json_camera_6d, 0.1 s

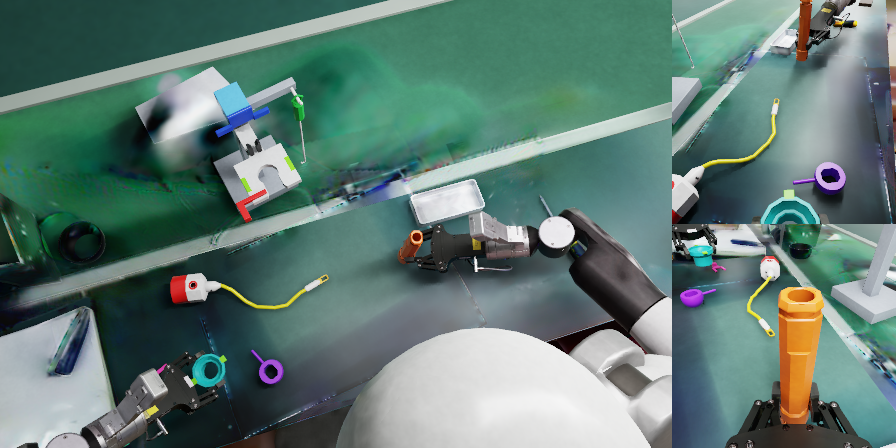R 146 52 1024, -95 10 28, -1 -96 29, 26. L -227 259 937, 62 -30 72, 63 74 -23, 55. Camera 1059, 0 -32 -95
{"right": {"position": [0.146, 0.052, 1.024], "rotation": [-0.300, -0.277, -0.913, -0.011, -0.956, 0.294], "gripper": 0.026}, "left": {"position": [-0.227, 0.259, 0.937], "rotation": [0.470, -0.596, -0.651, 0.628, 0.744, -0.229], "gripper": 0.055}}

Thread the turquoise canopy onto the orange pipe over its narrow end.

{"right": {"position": [0.133, 0.051, 1.019], "rotation": [-0.283, -0.276, -0.919, 0.017, -0.959, 0.283], "gripper": 0.000}, "left": {"position": [-0.211, 0.238, 0.926], "rotation": [0.489, -0.561, -0.668, 0.611, 0.767, -0.197], "gripper": 0.014}}
